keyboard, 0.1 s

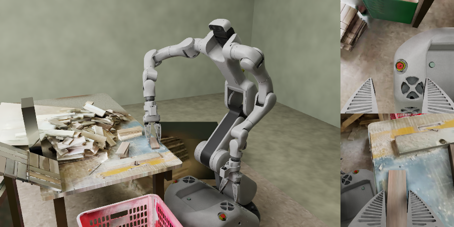R -99 829 1790, 9 91 -41, -98 0 -22, 53. L 350 1143 1673, -11 99 -8, -59 0 81, 119. Base. Camera 854, 0 34 94, 100 0 0

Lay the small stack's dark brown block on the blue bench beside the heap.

R> d2 r1 w1 z15 L> x1
